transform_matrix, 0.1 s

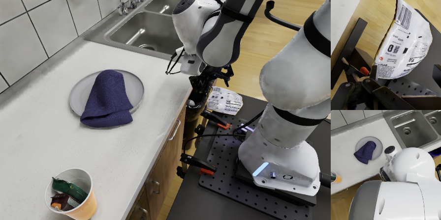R 203 -191 91, -34 -23 -91, -75 -52 41, 81. Camera 129 420 625, 28 -61 -74, -91 -41 0
matrix: 0.566 -0.753 -0.336 0.203 -0.824 -0.515 -0.234 -0.191 0.003 0.410 -0.912 0.091; gripper: 0.081

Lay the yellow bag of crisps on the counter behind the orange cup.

matrix: 0.573 -0.748 -0.336 0.202 -0.820 -0.522 -0.236 -0.190 0.002 0.410 -0.912 0.080
